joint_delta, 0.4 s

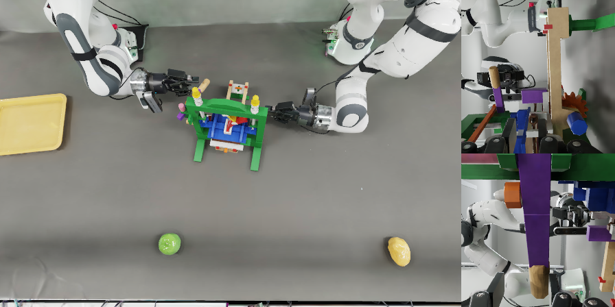R joints 63 6 -34 -161 123 96 -76, 283 -110 225, 5 100 2, 1 2 -100, 43. L joints 8 36 -23 -137 -89 104 -98, 342 142 120, -17 -99 0, 1 0 -100, 22. Camera 827 39 1061, -32 -4 -95, 0 100 -4

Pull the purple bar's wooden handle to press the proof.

R513526515526519516496501 L500500500500500500500501
